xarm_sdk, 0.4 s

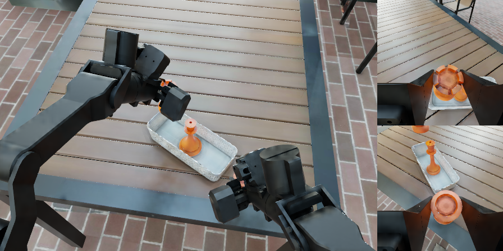R 337 -86 145, 63 33 -71, 47 -88 1, 37. L 524 88 207, 63 -45 -64, -58 -81 0, 37. Camera 74 7 728, 55 4 -83, 7 -100 0
right.set_servo_cartesian([336.8, -85.8, 145.2, 179.5, -44.9, 28.2])
right.set_gripper_position(370)
left.set_servo_cartesian([524.2, 87.6, 207.0, -179.6, -50.4, -35.9])
left.set_gripper_position(369)

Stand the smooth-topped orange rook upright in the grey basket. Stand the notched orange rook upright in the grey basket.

right.set_servo_cartesian([418.1, -34.5, 152.9, 180.3, -45.3, 40.6])
right.set_gripper_position(257)
left.set_servo_cartesian([524.4, 87.6, 206.9, -179.6, -50.4, -35.9])
left.set_gripper_position(253)
